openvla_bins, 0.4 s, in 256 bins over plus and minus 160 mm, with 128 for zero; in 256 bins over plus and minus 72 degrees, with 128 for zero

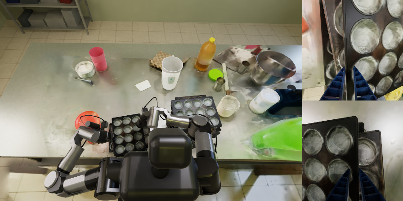R -71 195 1224, -32 33 89, 94 -1 34, 19. L -264 281 1170, 32 32 89, 92 -34 -21, 15. Camera 1243, 2 -52 -85

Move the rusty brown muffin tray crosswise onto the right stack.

128 120 114 128 128 128 0 128 119 114 128 128 128 0
